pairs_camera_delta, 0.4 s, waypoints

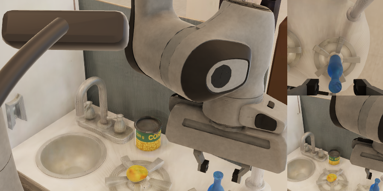R 131 128 675, -6 91 42, 90 23 -37, 46. Camera 590, 0 -85 -53

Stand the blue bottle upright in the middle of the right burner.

position x=+1 y=-37 z=-18 rotation rx=-0.2 ry=-0.2 rz=+0.1
